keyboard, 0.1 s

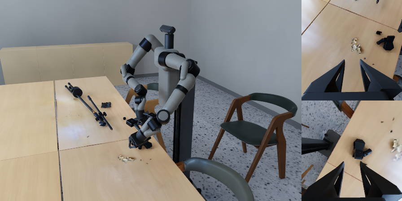R -39 740 1485, 23 96 -18, -61 0 -80, 42. L -91 696 1227, -48 77 42, 66 1 75, 40. Base. Camera 832, 0 34 94, 100 0 0

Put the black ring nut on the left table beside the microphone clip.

R> a5 w13 x1
